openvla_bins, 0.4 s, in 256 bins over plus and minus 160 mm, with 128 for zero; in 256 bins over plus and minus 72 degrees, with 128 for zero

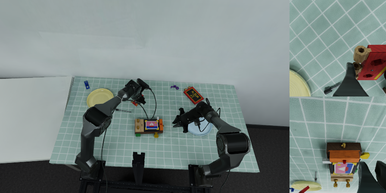R 179 165 988, -52 48 71, 5 84 -53, 15. L -50 13 1062, 2 27 96, 73 65 -20, 48. Camera 1025, 3 -53 -85

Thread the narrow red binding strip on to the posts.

128 128 128 128 128 128 40 132 140 119 131 133 155 93
